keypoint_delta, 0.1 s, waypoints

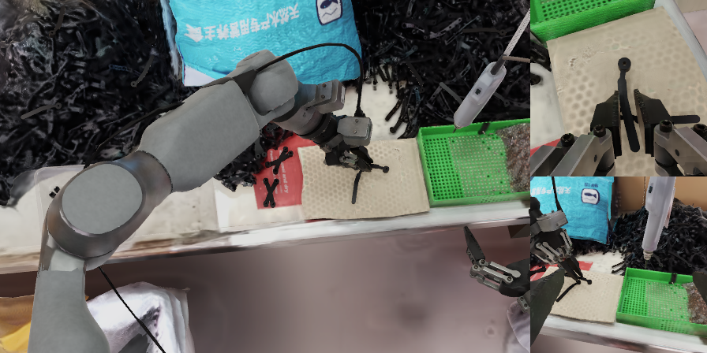R 339 911 319, -26 26 93, 96 -1 27, 100. L 185 1089 483, 61 79 -10, -16 0 -99, 12. Camera 1143, 0 92 39, 100 0 0

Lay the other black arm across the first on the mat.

L496502491499499499499499475
